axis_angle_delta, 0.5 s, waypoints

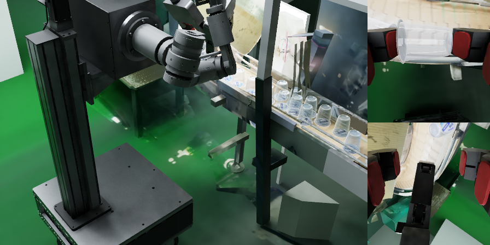R 590 -41 226, 46 42 -78, -81 -17 -56, 106. L 642 87 137, 51 -18 -84, -10 -98 15, 55. Base. Head 0 41. Camera -693 -1310 1121, 52 61 -59, 76 -65 0

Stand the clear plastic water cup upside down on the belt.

right position: 0.7 6.3 2.0; rotation: 0.73 0.59 0.34 8.8
left position: -0.9 0.0 4.1; rotation: -0.88 -0.16 0.45 8.3; gripper: 4.4
base: 0.0 0.0 0.0
head: 0.0 -0.1
